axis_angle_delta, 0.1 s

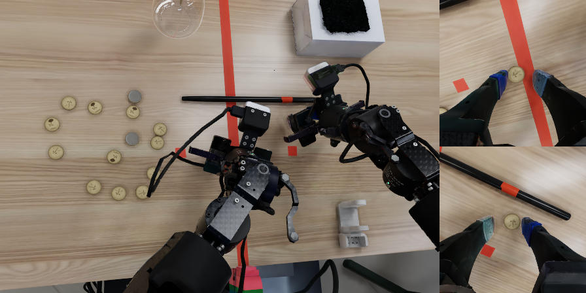R 354 -127 22, 38 16 -91, 40 -92 0, 33. L 286 10 19, 38 -13 -92, -30 -96 1, 33. Camera 151 201 701, 20 -24 -95, -6 -97 23

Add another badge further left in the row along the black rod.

right position: -1.0 0.9 0.8; rotation: -0.15 0.75 0.65 0.9; gripper: 3.3
left position: 0.1 1.3 1.0; rotation: 0.10 -0.79 0.61 1.0; gripper: 3.3
